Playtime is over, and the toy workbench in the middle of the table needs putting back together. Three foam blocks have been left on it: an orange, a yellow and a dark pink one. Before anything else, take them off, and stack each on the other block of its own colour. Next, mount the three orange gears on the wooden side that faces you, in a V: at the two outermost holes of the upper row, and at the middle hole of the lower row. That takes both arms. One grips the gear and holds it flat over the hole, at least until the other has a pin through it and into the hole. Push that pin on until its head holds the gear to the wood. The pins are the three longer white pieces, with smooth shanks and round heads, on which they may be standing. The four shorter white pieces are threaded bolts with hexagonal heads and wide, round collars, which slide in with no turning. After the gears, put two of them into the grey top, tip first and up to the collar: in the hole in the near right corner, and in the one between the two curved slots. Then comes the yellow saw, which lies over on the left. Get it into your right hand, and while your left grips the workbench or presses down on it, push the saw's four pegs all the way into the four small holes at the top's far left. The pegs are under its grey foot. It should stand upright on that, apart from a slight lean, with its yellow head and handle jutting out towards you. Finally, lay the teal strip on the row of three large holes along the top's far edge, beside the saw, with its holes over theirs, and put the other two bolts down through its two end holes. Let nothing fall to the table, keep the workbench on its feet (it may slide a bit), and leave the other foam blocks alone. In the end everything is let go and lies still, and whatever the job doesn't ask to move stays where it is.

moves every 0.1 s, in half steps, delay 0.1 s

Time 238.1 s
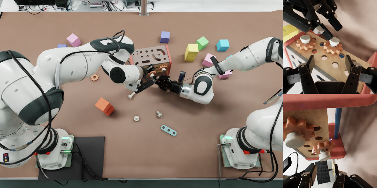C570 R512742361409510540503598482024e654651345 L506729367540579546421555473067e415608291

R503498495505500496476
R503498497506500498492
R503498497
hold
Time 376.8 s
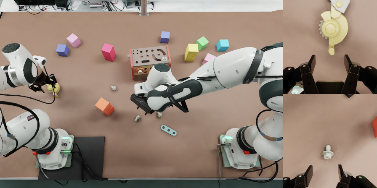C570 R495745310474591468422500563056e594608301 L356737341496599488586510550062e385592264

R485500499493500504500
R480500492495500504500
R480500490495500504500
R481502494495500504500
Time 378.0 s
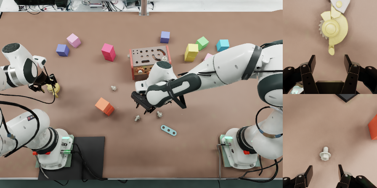C570 R493746311471589464423500563056e594609304 L356737341496599488586510550062e385592264

R504496499
R504496499
R504498501
R504498501
R504498501
R504496501
R504496499
R504496499
R504496499
R504496499
R504498501
R500516487502508499500
R496534476502518499500
R497534478502518499500
R492546475501514497500
R485550480499510498500
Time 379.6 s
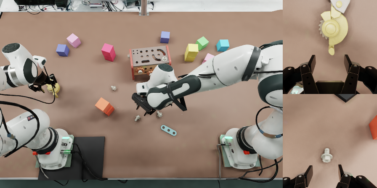C570 R494748308469589465425500566056e594609304 L356737341496599488586510550062e385592264

R480548483499508498500
R477548487499508498500
R475546487499508498500
R472540490500508500500
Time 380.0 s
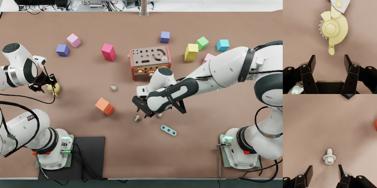C570 R494751306469589465425500566056e592611305 L356737341496599488586510550062e385592264

R470538493500508500500
R473536494500508500500
R473534494500508500500
R475532495500506500500
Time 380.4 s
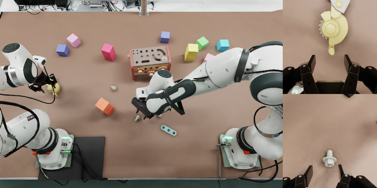C570 R493754305469589465426500567056e591613306 L356737341496599488586510550062e385592264

R475530495499506498500
R475528495499506498500
R478528497502506499500
R478528497502506499500
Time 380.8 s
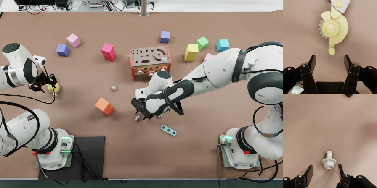C570 R492756304469588465426500567056e590614307 L356737341496599488586510550062e385592264

R480526498501506497500
R483524499501506497500
R482522502501506497500
R484522501501506497500
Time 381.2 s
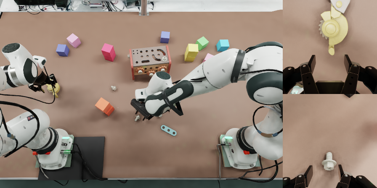C570 R491756304469588465426500567056e589615307 L356737341496599488586510550062e385592264

R484522501501506497500
R485522501
R490518501
R495512504
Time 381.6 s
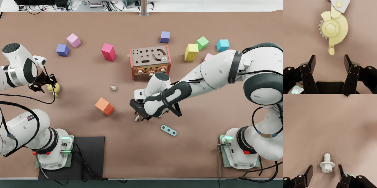C570 R490758303469589466427501569056e588616307 L356737341496599488586510550062e385592264

R499504504
R502498506
R503494503
R504494501
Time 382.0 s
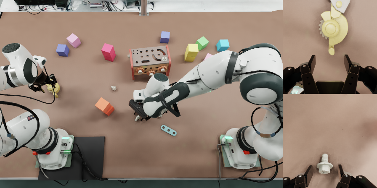C570 R489760304469589466428501569056e586617308 L356737341496599488586510550062e385592264

R506494498
R506494498
R506494498
R506494498
R506494498
R506494498
R506494498
R506496498
R506496498
R506498498
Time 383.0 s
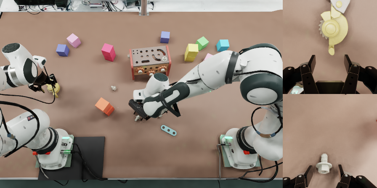C570 R489759304469589467427500569056e586617307 L356737341496599488586510550062e385592264

R506498498
R504498499
hold
hold
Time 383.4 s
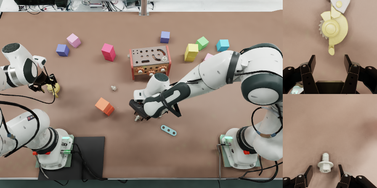C570 R490759304469589467427500569056e587617307 L356737341496599488586510550062e385592264

hold
hold
R497500499500500500460
R497500499500500500460
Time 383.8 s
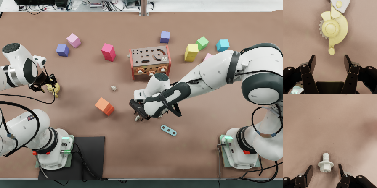C570 R490759304469589466427501569054e587617307 L356737341496599488586510550062e385592264

R498500501500500500460
R498502501500500500463
R498502501500500500469
R498502501500500500469
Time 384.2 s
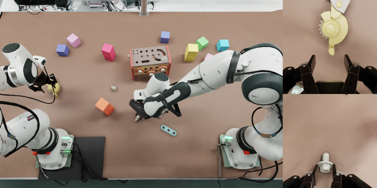C570 R490759304469589466427501569032e587616307 L356737341496599488586510550062e385592264

R498502501500500500469
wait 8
R499470504
R501436510504498499490
R511406532512494498490
R520384555520490496490
R535378581529484493490
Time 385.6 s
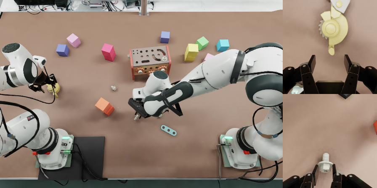C570 R489752306470590468426500567032e589613305 L356737341496599488586510550062e385592264

R547384598535480491490
R552396607539478490490
R550408610540476487490
R544426597538476488490
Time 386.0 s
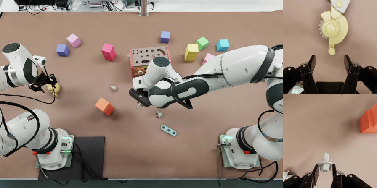C570 R496734324478596483418492557032e598604297 L356737341496599488586510550062e385592264

R535438588534478487490
R525448576528480489490
R520454575526480489490
R518456576525478488490
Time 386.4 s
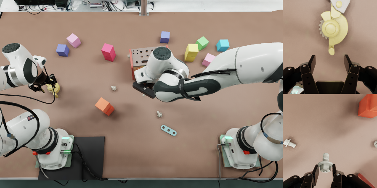C570 R502726338487599498412489546032e602600293 L356737341496599488586510550062e385592264

R518458574523478488490
R516456575523478486490
R516456577525478486490
R516456575523476486490
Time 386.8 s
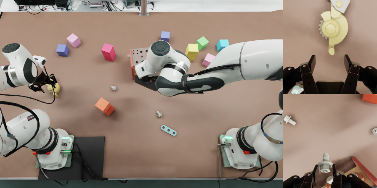C570 R506721351494599510407491536032e603600293 L356737341496599488586510550062e385592264

R518458576523476486490
R518458576522474484490
R517460572522474482490
R518462576521472481490
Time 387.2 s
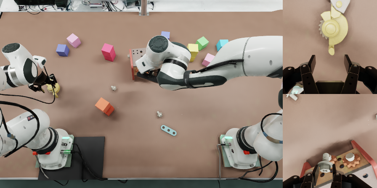C570 R510715363501597522404495527032e604600294 L356737341496599488586510550062e385592264

R517466579521470481490
R515472573519472481490
R515480577519472479490
R514486582517472475490
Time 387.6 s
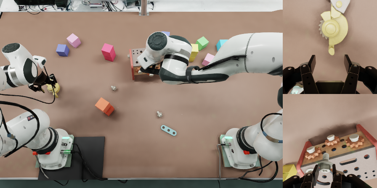C570 R515710375507593535401501517032e604600295 L356737341496599488586510550062e385592264

R510492575516474478490
R504504572514476479490
R500512565512476479490
R498516558508478480490
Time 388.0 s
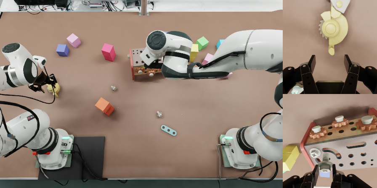C570 R520708387513588545401510509032e603601297 L356737341496599488586510550062e385592264

R493516551507480483490
R490514539504484486490
R488518527503486489490
R485522519501488489490
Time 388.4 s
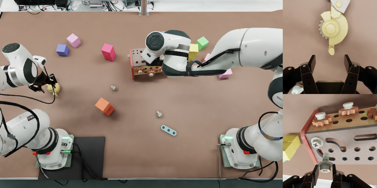C570 R522709393516585549401515506032e602603299 L356737341496599488586510550062e385592264

R485524513499488492490
R485526511499488492490
R485526511499488492490
R483526512500488494490
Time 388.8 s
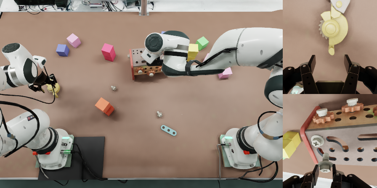C570 R523711395518584551402519504032e600604300 L356737341496599488586510550062e385592264

R482524510498490494490
R480520509499490496490
R478514505499492498490
R478512503497492499490
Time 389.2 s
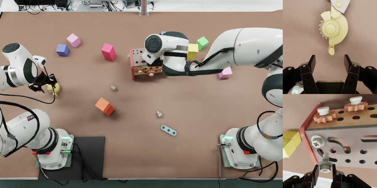C570 R523713396519583552402520503032e600605301 L356737341496599488586510550062e385592264

R477510501497492499490
R477510501497492499490
R480512502497492499490
R486510502497494499490
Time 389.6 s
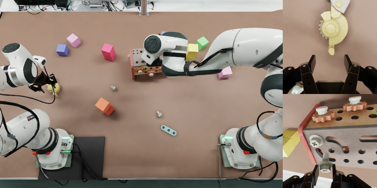C570 R522713396519583552402521502032e599605301 L356737341496599488586510550062e385592264

R492508502
hold
hold
R503496497
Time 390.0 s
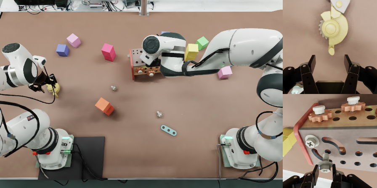C570 R520714397518583552402521499032e597606302 L356737341496599488586510550062e385592264

R503496495
R503498495
R504498494
R504498494
R504498494
R503498495
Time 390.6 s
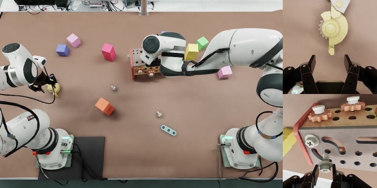C570 R520714397518584552402521499032e597606302 L356737341496599488586510550062e385592264

R503498495
R503496497
R503496497
R503496497
R503498497
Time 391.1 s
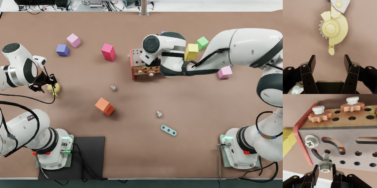C570 R520714397518584552402521500032e598606302 L356737341496599488586510550062e385592264

R505500496
R505500496
R505502496
R503500497
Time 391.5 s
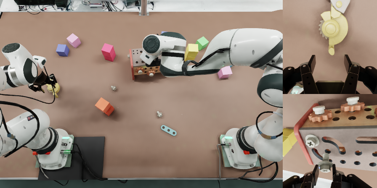C570 R520714396518584552402521499032e598606302 L356737341496599488586510550062e385592264

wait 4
R500504500
R500506500
R500508500
R498508501
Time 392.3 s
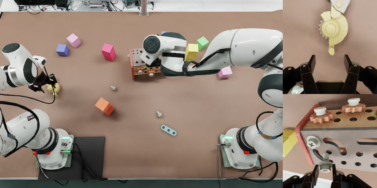C570 R521714396518584552402521499032e598606302 L356737341496599488586510550062e385592264

R498510501
R496510501
R496510501
R495510504
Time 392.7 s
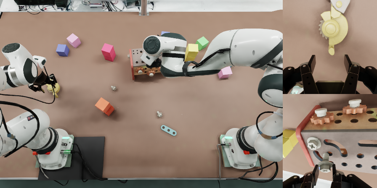C570 R521715395518584551402522499032e598606302 L356737341496599488586510550062e385592264

R493510504
R493508504
R493510504
R492510507
R492510507
R490510508
R490510508
R490510509
R489510510
R489512510
R489512510
R489512512
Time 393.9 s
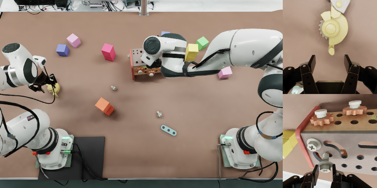C570 R521715395518584551402522499031e598606302 L356737341496599488586510550062e385592264

R491510511
R490508514
R490508514
R490508514
R488510514
R488510516
R490510514506502506490
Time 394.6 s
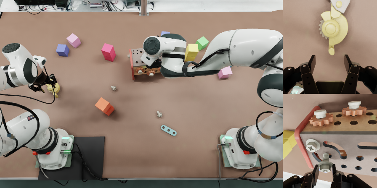C570 R521716395518584551402521499031e598606302 L356737341496599488586510550062e385592264

R493510511511502509490
R499508504514502510490
R506508500514502512490
R507504496514500512490
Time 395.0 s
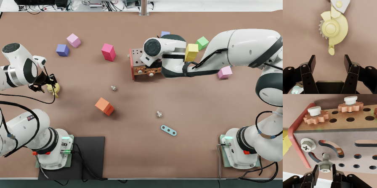C570 R519718397515583554401517501032e597607303 L356737341496599488586510550062e385592264

R508498493517500513490
R508492493514500510490
R510486491508500506490
R508482493505498503490
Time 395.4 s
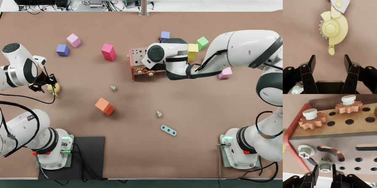C570 R519720397511581558401512502031e598607303 L356737341496599488586510550062e385592264

R508480493507498502490
R508480493507498502490
R508480493
R508482493
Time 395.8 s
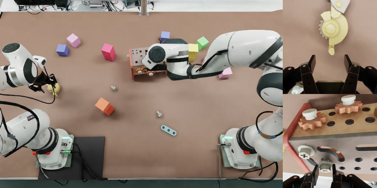C570 R519719397509580559401511501031e598606302 L356737341496599488586510550062e385592264

R508486493
R507494496
R505500496
R502506499
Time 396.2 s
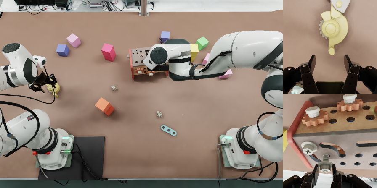C570 R520717396509579561401511501031e599605300 L356737341496599488586510550062e385592264

R500506500
R500506500
R501506502
R501506502
R501506502
R501506502
R501506502
R501506502
R501506502
R501506502
R501506502
R501504502
hold
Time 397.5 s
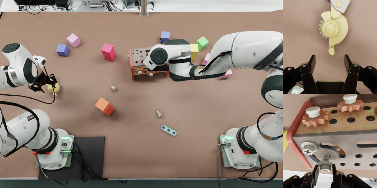C570 R520717396509579561401511501031e599604300 L356737341496599488586510550062e385592264

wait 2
R499498503
hold
R500500500503502503490
R502500499506502504490
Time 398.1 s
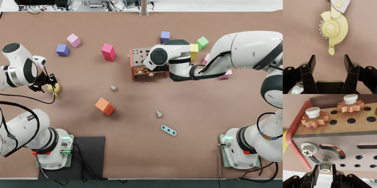C570 R521718396510579561401511501031e599605300 L356737341496599488586510550062e385592264

R501502497506500506490
R503502497508498506490
R503502495507498508490
R503502495507498508490
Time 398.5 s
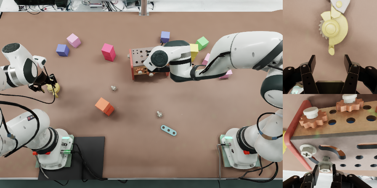C570 R521718396509577563400509503031e599605300 L356737341496599488586510550062e385592264

R504500492508498510490
R504498492509498510490
R503498491509498510490
R503498491509498508490
